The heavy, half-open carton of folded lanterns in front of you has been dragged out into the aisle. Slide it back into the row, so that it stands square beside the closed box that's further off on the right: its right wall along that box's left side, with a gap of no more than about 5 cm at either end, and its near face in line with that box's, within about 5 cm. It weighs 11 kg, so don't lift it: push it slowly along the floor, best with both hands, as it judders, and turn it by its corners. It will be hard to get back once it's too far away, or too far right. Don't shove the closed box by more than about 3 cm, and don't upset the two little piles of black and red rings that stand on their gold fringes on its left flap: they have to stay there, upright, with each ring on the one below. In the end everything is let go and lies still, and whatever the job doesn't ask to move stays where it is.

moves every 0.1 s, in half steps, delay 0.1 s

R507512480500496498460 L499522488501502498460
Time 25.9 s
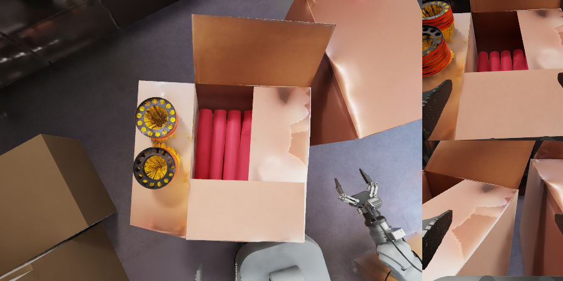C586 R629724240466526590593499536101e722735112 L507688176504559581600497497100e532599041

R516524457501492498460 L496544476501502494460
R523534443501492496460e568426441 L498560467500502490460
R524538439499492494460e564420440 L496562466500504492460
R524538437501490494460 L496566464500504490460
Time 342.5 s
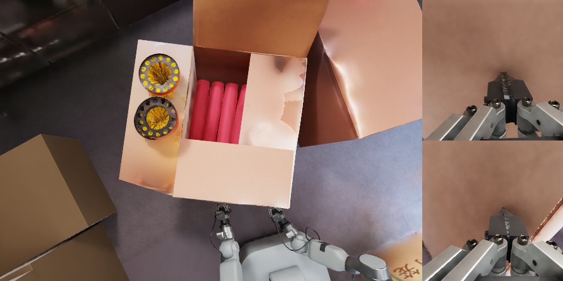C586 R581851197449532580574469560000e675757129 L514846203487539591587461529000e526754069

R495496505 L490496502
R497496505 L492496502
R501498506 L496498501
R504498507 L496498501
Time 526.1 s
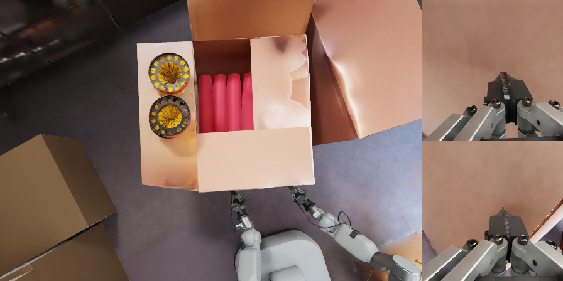C586 R611849219440537571563468570000e698749129 L529847213469537587579459546000e539759081

hold
hold
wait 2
R494494508 L496494509
R489488515 L492490516
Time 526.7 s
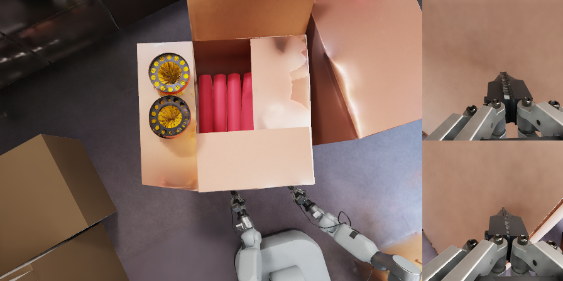C586 R610849219440538571563468571000e698749129 L530847213469538587579459546000e539759082

R493484522 L496484519499502502500
R502484524500504502500 L502480518
R512488524 L510478518
R511488522 L513480520
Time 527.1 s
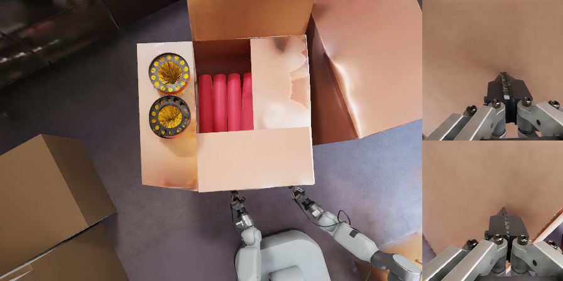C586 R609847221440538571564469570000e698749130 L530844217469539587580460546000e538758083

R521480538504506499500 L515476521504504501500
R529472553508510500500 L521470528508506500500
R537464569511514502500 L527458537512508499500
R548454587511516502500 L536448547514508497500
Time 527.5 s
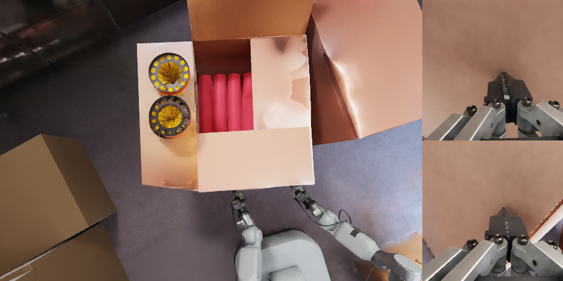C586 R610847222441538571564468570000e698748131 L530844217469539587580461546000e538758083

R550452591511518502500 L536446549514508497500
R553450594513518501500e504494509 L539442550514508499500
R556450598513518501500 L543442551514508499500
R561450601511518504500 L548444554514506499500
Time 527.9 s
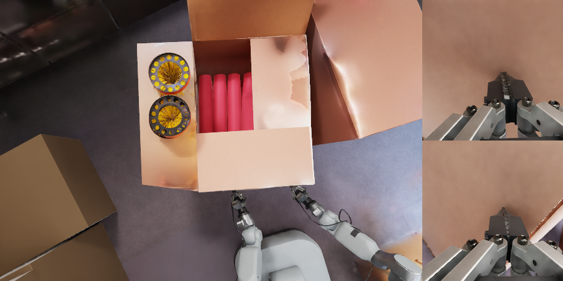C586 R610847222440538571563468571000e698748130 L530844217469539587580460546000e538758083

R566448606513516503500 L552444555514506499500
R569448609513516501500 L557444556514508499500
R574448612513518501500 L561442557514508497500
R574448614513520501500 L561442559514508497500
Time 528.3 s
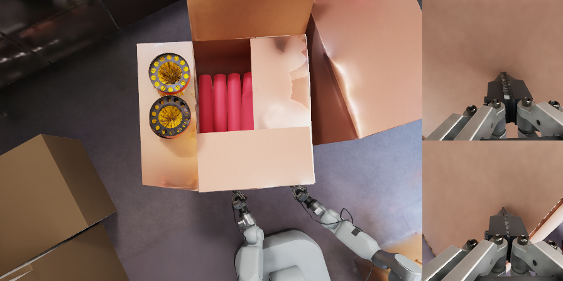C586 R611847223438538569561468572000e698748131 L531844217467539586578461548000e540759084

R572448612513520501500 L561442559514508499500
R569448609513518501500 L557444558514508499500
R565448608513518501500 L553444557514508499500
R564448606513520501500 L550444556514510499500
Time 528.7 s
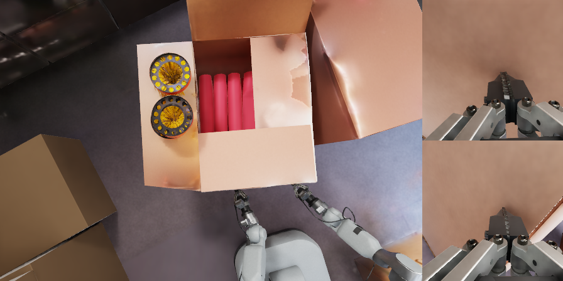C586 R613847225437538568560468573000e698748132 L533844218465539585577460549000e541759085

R554458588511518502500 L542454548512510499500
R544466574509516502500 L536464539508510500500
R544466572508516500500 L536464539508510500500
R538472563506514501500 L533470533508508498500
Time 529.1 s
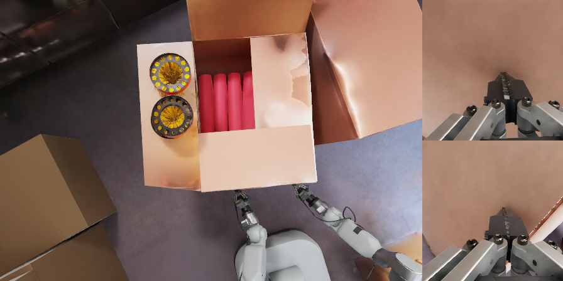C586 R613847225437537568560468573000e698748131 L533844218465538586578461549000e542759085

R533478554504512501500e501502496 L529476528506508499500
R530480546504512501500e499502494 L526480525504508499500
R529482544504512501500 L524482523504506499500
R526484539504510499500 L524484521504506499500
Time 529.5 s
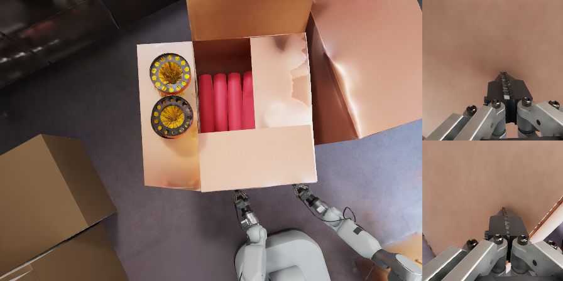C586 R613847225437537568561469573000e698748130 L533844218465538586578461549000e542759085

R523486536504508499500 L521486520504506499500
R522488532502508500500 L520488516502506500500
R519490528502506500500 L518492514
R516492525502506500500 L515494513
R515494521 L515496511
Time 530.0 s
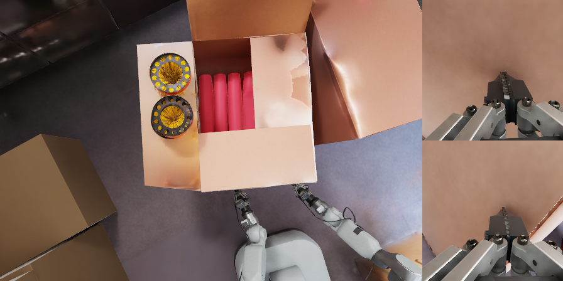C586 R613847225437538568561469573000e698748130 L533844218466538586578461548000e542759085

R515494521 L515496511
R515494521 L515496511
R515494521 L515494511
R515494521 L515494511
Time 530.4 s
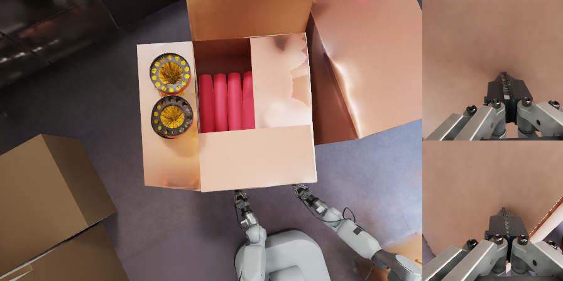C586 R613847225438537569561469573000e698749130 L533844218466538586578461548000e542759085

R515494521 L515496511
R515494521 L515496511
R515494521 L515496511
R515494521 L515494511
R515494521 L515494511
R515494521 L515496511
R515494521 L515496511
R515494521 L515496511
R515494521 L515494511
R513498509 L510502500
R510500500 L505508488
R500502492 L495512487
R484504485 L478514487498502500500
R487498497 L481500498
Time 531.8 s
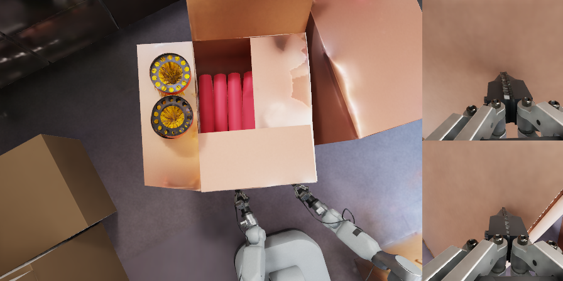C586 R613848223440537571563468571000e698749129 L533845217469538587579460546000e541759084

R496494509 L496490509
R509490520 L512480518
R514488525 L515478519
R524480540504506499500 L518476523504502499500
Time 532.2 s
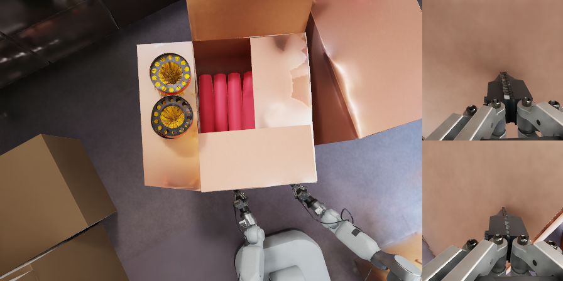C586 R613847225439537570563468571000e698749129 L533844218468539586579461547000e540759084

R527472551506510501500 L521470528508504498500
R537462567508514500500 L529458536512506497500
R547452585511516502500 L538446546514508497500
R548450589513518501500e501496506 L538444548514508499500
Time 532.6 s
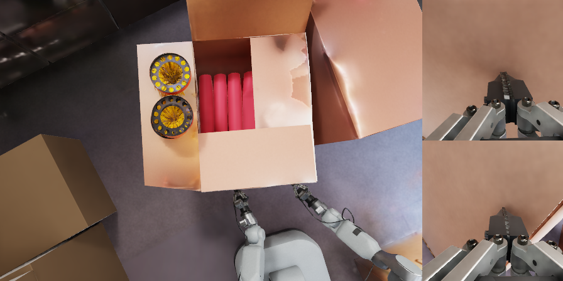C586 R613847225439538570562468572000e698749129 L533844218468539586579461547000e540759084

R551448593513518503500e501498506 L541442550514508499500
R556448596511518504500 L545442551514508499500
R559448599511516504500 L548442554514506499500
R561446603513516503500 L552442555516506498500
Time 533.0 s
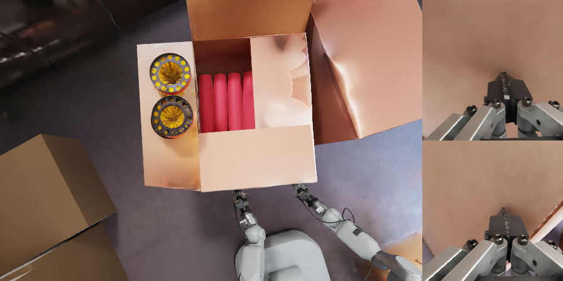C586 R613847225438538569561468573000e698749129 L533844218467539586578461548000e541759085

R566446606513518501500 L557442556516508498500
R569446607513518501500 L559442558514510499500
R567446607513518503500 L559442558514508499500
R567446609513518503500 L559442560514508499500
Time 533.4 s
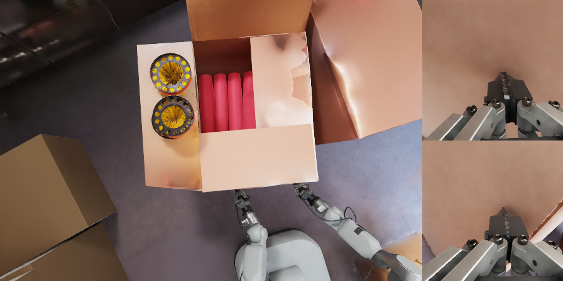C586 R614847226437538568560468573000e698749129 L535844218465539585578461549000e542759085

R567446609511518504500 L559442560514508499500
R500500500500500500500 L500500500500500500500
R500500500500500500500
R499494506 L497494503
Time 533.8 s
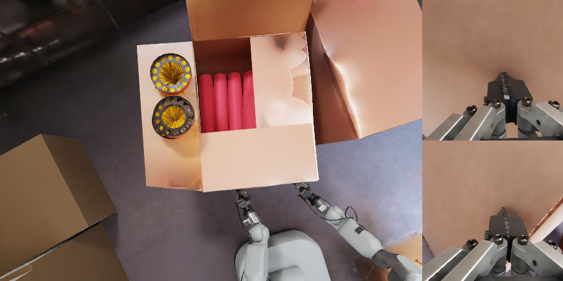C586 R614847225436538567559469574000e698748130 L535844218464539585577461551000e544759086

R504494509 L497494503
R501496504 L499494502
R501496506 L499494502
R501496506 L497494503
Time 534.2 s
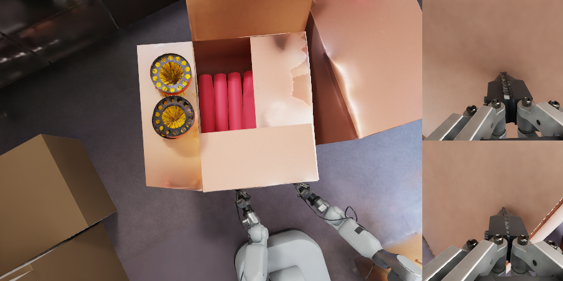C586 R615846226436537568560469574000e698749130 L535844218465539585577460550000e543759086

R501496506 L497496503
R501496506 L499496502
R501496504 L499496502
R501502498 L497502497
R500504492 L498508490
R499508488 L497512486
R498512484 L498518482
R498512484 L499522480
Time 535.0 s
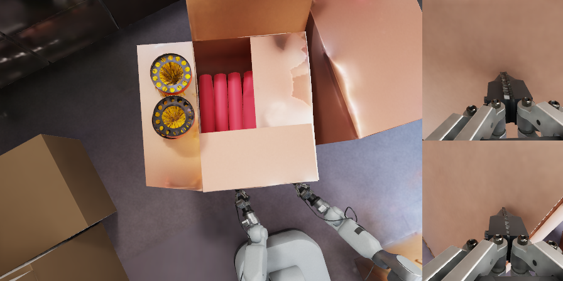C586 R615847225437536568560468573000e698749129 L534844218465537586577460549000e543759085

R500512484 L501522479
R500512484 L502520481
R499512486 L503518485
R500508490 L504514489
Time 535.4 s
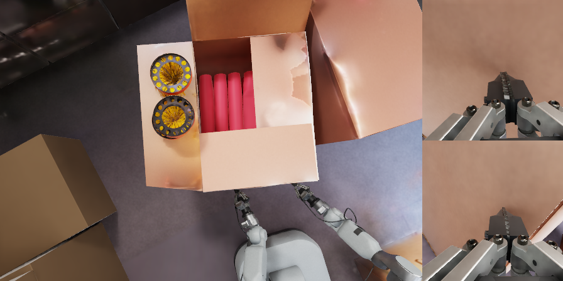C586 R615848223437537568560468573000e697749128 L534846216465537586577460549000e543759084

R498506492 L504512491
R498504492 L504510493
R498504492 L504510493
R498504492 L504510493
R499504496 L502508493
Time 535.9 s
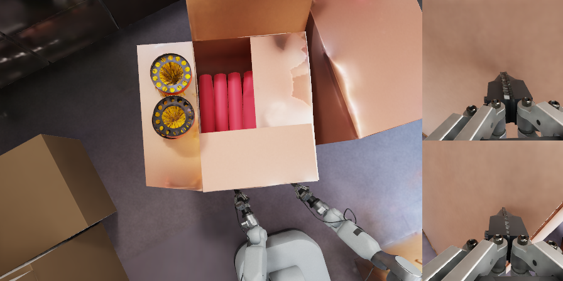C586 R615849223437537568560468573000e697749128 L534846215465538586577460549000e544759084

L501506496
L501504498
hold
hold
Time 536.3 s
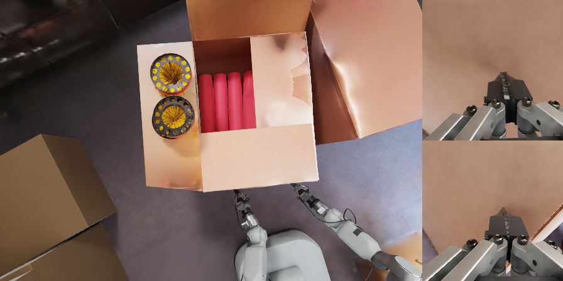C586 R615849222437537568560468573000e697749128 L534847215465538585577460550000e544759084

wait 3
R498494507 L498496509
R493490514 L495490515
R497486521500504500500 L501482520500502502500
R506486523500508500500 L505478521502506501500
R511488520500506500500 L507478521502506500500
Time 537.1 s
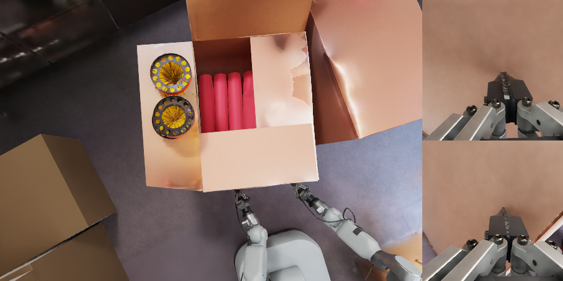C586 R614847225438537569562469572000e697749129 L535845217467538586578460548000e543759085

R512490518 L505480519
R520482534504506499500 L510472524504502501500
R527470551508510500500 L515468527508504500500
R534460566509512502500 L523458538512506499500
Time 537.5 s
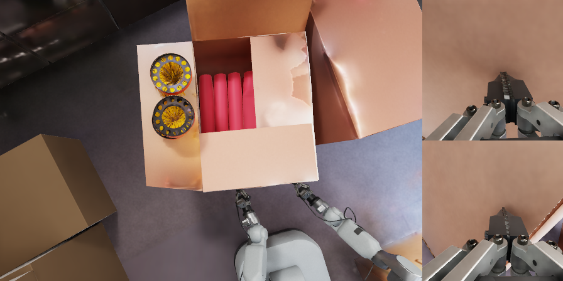C586 R615847226439538569562468572000e698749129 L536844219467539586578461548000e542759085

R545450584511516504500 L530446546514506499500
R546448588513516503500 L530444548514506499500
R548446591513518503500 L532442550514506499500
R553446594513516503500 L537442553514506499500
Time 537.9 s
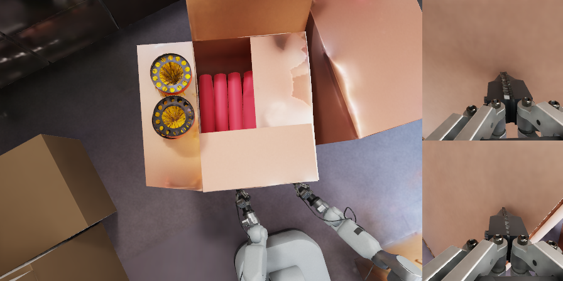C586 R615847226438538569561468572000e698749129 L536844219467539586579460548000e543759085

R559446599513516503500 L544442555514504499500
R562444604513516503500e501494514 L548442556514504499500
R567444607513516503500e501494514 L553442559514506499500
R572444612511520504500 L558442560514508499500
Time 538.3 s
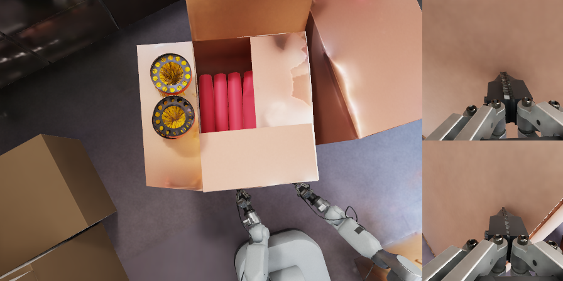C586 R616847227436538567559468574000e698749129 L537844219465539585577460550000e544759086

R500500500500500500500 L500500500500500500500
R500500500500500500500 L500500500500500500500
L497494503
L494494501
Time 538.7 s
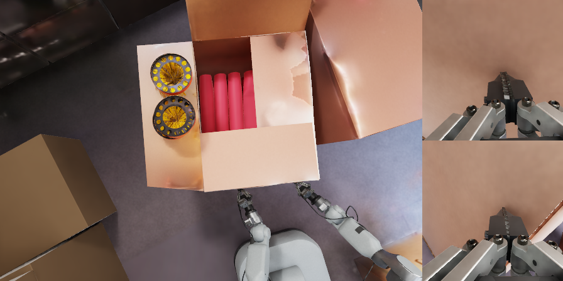C586 R616847227436537567559468574000e697749129 L538844219465539585577460550000e545759087

L497494503
L497496503
L497496503
R500504492 L495502495
R499508488 L494506491
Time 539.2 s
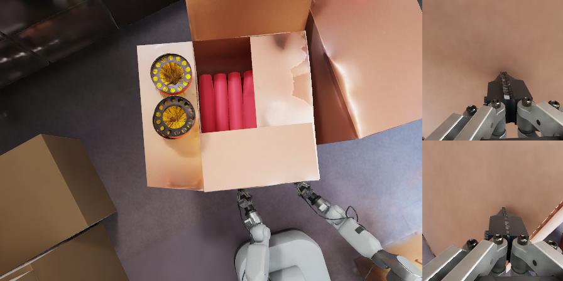C586 R616847226436537567559468574000e697749129 L538844219465538586577460549000e544759086

R499510486 L495512487
R501510487 L494512485
R504510489 L497510486
R502510489 L497510488
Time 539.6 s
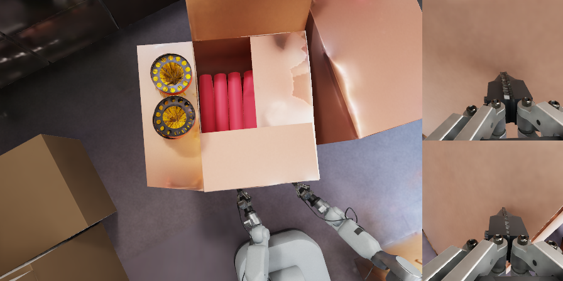C586 R616849224436537567559468574000e697750128 L537846217465538586577460549000e545760085

R500508490 L495510489
R501506494 L496508493
R503504495 L497504497
R502502500
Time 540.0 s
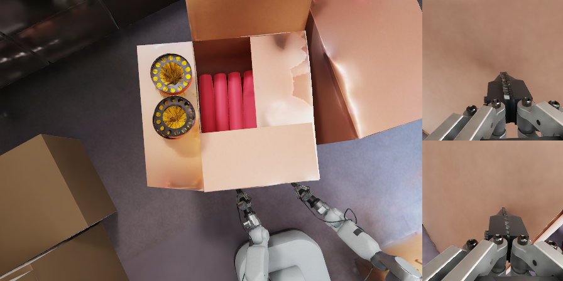C586 R615849222436537567559468574000e697750127 L537847215465538586577460549000e544760084

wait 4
L499480486
L500460473501500504500
L501430461502502508500
L506412455499504506500
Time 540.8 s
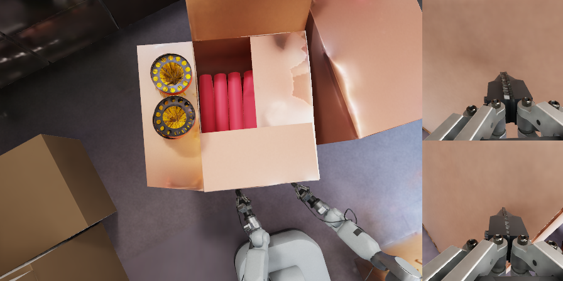C586 R616850222436537567559468574000e697750127 L536840210463537585578463550000e540759077

L504396464501504506500
L502390475504504507500
L500388484503504505500
L497388486501504506500
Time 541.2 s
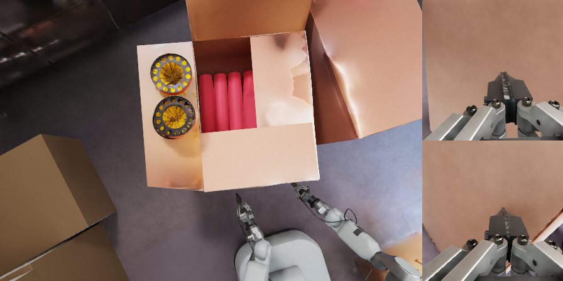C586 R616850222436537567559468574000e697750127 L535820204463536586581467549000e530755065

L494386491502504508500
L494386491504502507500
L492386492504502507500
L492388492502504508500
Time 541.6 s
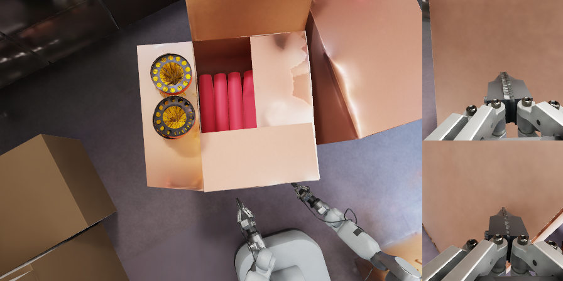C586 R615850222436537567559468574000e697750127 L533798201462533587583471547000e522750058

L490386492502502508500
L490386494502502508500
L491386496504504507500e454472499
L489386496504502507500e453470503
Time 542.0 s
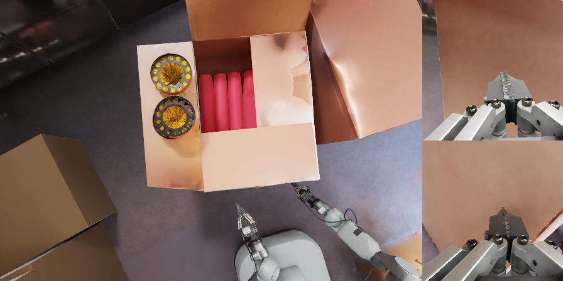C586 R615850222436537567559468574000e697750127 L530777200461531587585476546000e514745056

L490386502502502508500
L491384506502504508500
L482382510504502507500
L480384513504502507500
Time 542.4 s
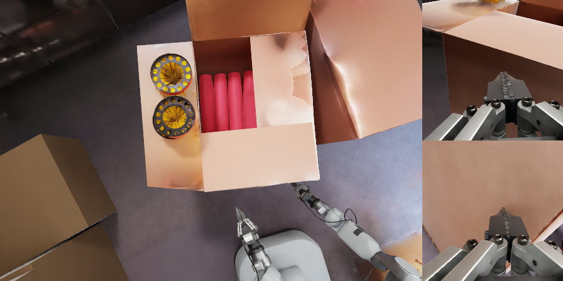C586 R615850222436537567559468574000e697750127 L527756200461529587587481545000e507741058

L477388524504502509500
L473390533504502509500
L465406553504502509500e471488560
L461418569504502509500e474490570
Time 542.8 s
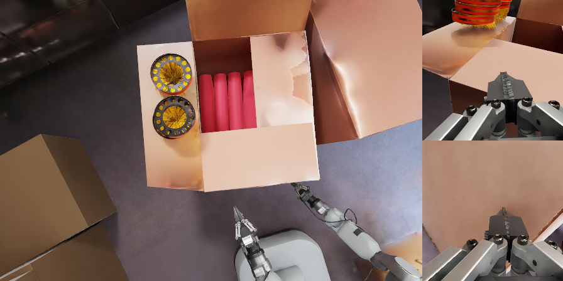C586 R615850222436537567559468574000e697750127 L522736207461526589589485543000e503739066

L459454571502500510500
L465478570502500508500
L470498565499500506500
L470500565501500506500
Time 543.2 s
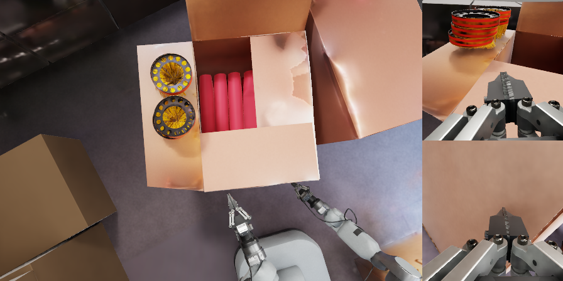C586 R615850222436537567559468574000e697750127 L515730221461523589590489542000e500738078

L471506567499500506500
L468508565499500506500
L468508563499500506500e492488545
L466510564499500506500e492486543
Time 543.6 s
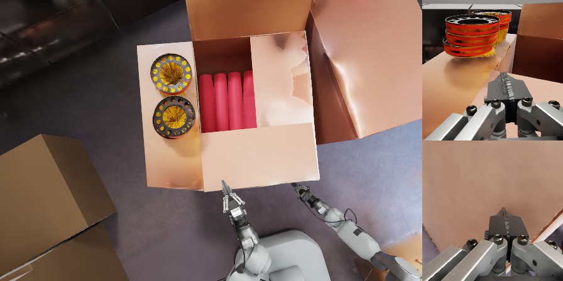C586 R615850222436537567559468574000e697750127 L511731233461521589591492542000e501738085

L468510563500502508500
L467514559499500506500
L469516551499500504500
L473512543501500504500
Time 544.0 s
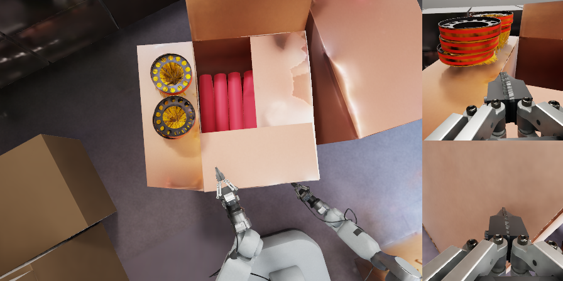C586 R615850222436537567559468574000e697750127 L504734246461520590591496540000e500736094

L477510534501500504500
L485508524
L488506519499500504500
L490504519
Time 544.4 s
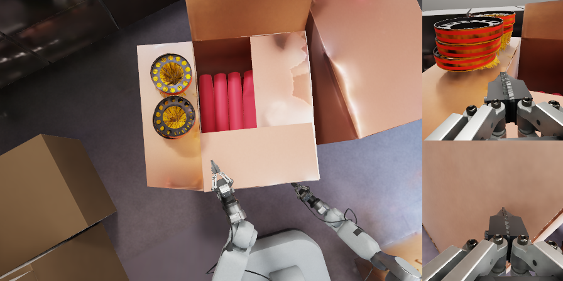C586 R615850222436537567559468574000e697750127 L500735252461519590591498540000e500736098

L492506516
L493504514
L495502512
L495502512
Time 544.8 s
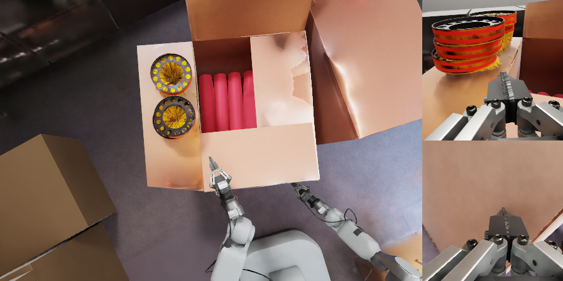C586 R615850222436537567559468574000e697750127 L499736254461519590591498540000e501735100

L493502512500500502500
L496502509
L499502504
hold
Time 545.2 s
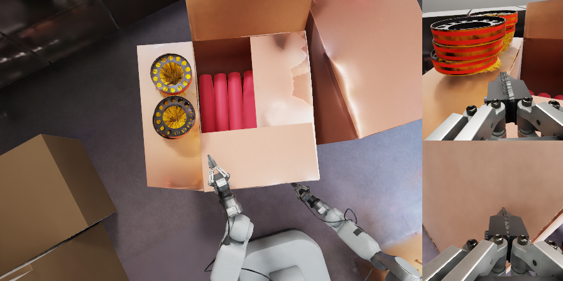C586 R615850222436537567559468574000e697750127 L497737256460518590591499541000e501735102

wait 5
L500502516
L501504531
L499508548498502500500
L498510560496502499500
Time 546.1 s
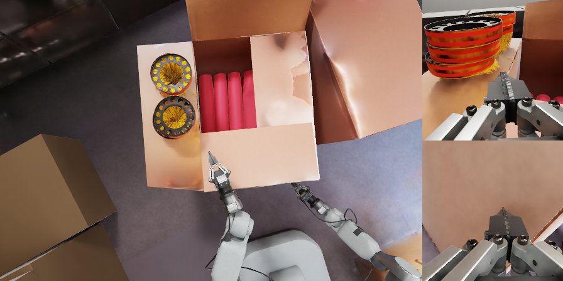C586 R615850222436537567559468574000e697750127 L499738262462518590592499539000e503735106

L491510564
L493510565496502499500
L487512565
L482508564496500499500
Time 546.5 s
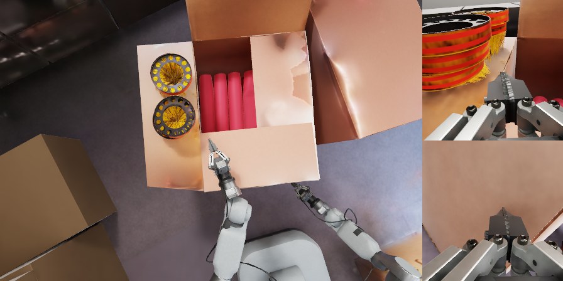C586 R615850222436537567559468574000e697750127 L498739276463521591593499538000e507732117

L480508562496502499500
L476508561
L469508561496500499500
L475508557
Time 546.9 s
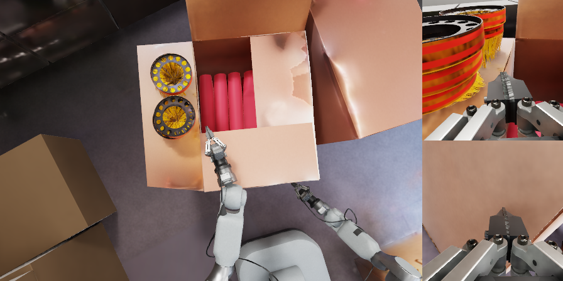C586 R615850222436537567559468574000e697750127 L495741289466523591593499536000e511727128

L480502536
L482504527498500500500e505474528
L484506528e505472530
L482502529496500501500
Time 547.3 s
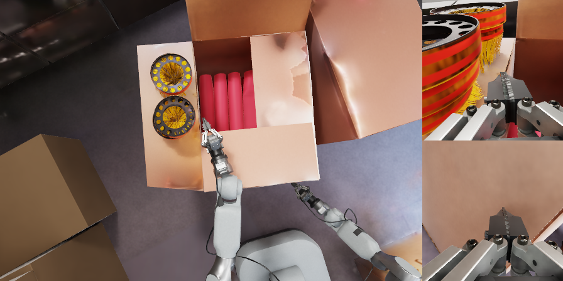C586 R615850222436537567559468574000e697750127 L491741296466524591594499535000e514722135

L489504523
L489502515
L491504513
L493502512
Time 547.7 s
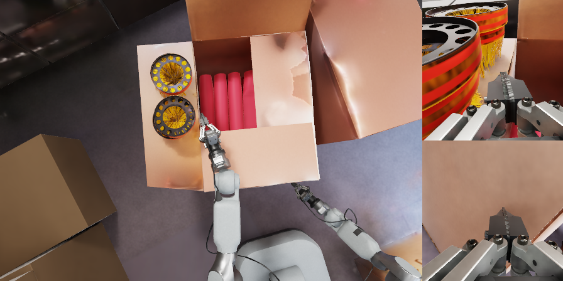C586 R615850222436537567559468574000e697750127 L490742300466526591594500535000e516719140

L493502512
L493500512
L493502512498500499500
L494502510
